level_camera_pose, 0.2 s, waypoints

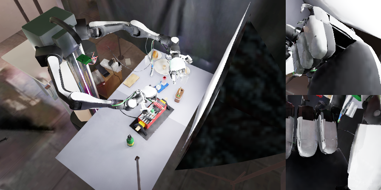R 38 1059 687, -13 89 43, -69 24 -69, 28, tips 33 96 72, 35 42 77, 22 74 4, 40 70 -7, 51 71 -24. L 202 927 748, -46 84 -29, 8 -29 -95, 37, tips 35 -100 83, 36 -36 85, 20 -70 21, 33 -71 6, 48 -69 -7. Camera 1161, 0 83 56, 100 0 0
R509765422487589543431524431028t500500500i500500500m500500500r500500500l500500500 L551732437454584471508471405037t500500500i500500500m500500500r500500500l500500500

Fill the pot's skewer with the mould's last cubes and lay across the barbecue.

R511757422492590542432526432036 L553733439452581466517470406034
